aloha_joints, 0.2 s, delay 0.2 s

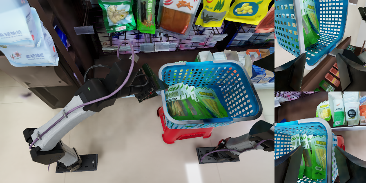R joints -43 89 123 -87 -51 -12, 286 -462 541, 81 32 -50, 4 -87 -49, 62. L joints -59 96 116 -50 2 -74, 202 -44 535, 42 -76 -50, 0 -55 84, 61. Camera -81 45 1072, 46 -1 -89, -6 -100 -2
[-1.031, 1.667, 2.022, -0.880, 0.034, -1.289, 0.71, -0.750, 1.561, 2.143, -1.515, -0.897, -0.212, 0.71]

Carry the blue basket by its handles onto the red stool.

done
